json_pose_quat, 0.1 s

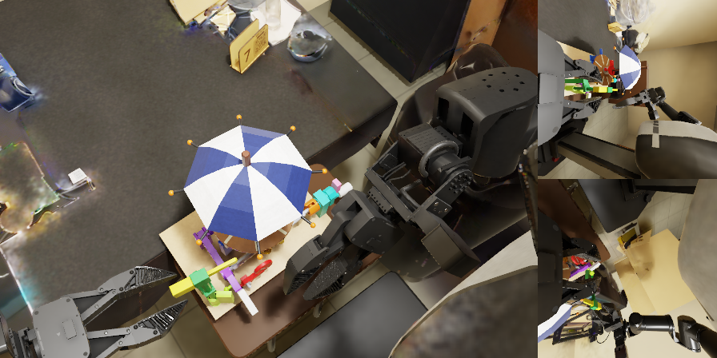R 204 80 168, -7 81 -58, 45 55 71, 38. L 296 221 201, -13 -96 -25, -99 13 0, 35. Camera 134 182 787, 35 -24 -91, -58 -82 0
{"right": {"position": [0.204, 0.080, 0.168], "rotation": [0.137, -0.188, -0.869, -0.438], "gripper": 0.038}, "left": {"position": [0.296, 0.221, 0.201], "rotation": [0.460, 0.522, -0.595, 0.402], "gripper": 0.035}}

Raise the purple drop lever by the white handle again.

{"right": {"position": [0.198, 0.080, 0.133], "rotation": [0.067, -0.086, -0.861, -0.496]}, "left": {"gripper": 0.036}}
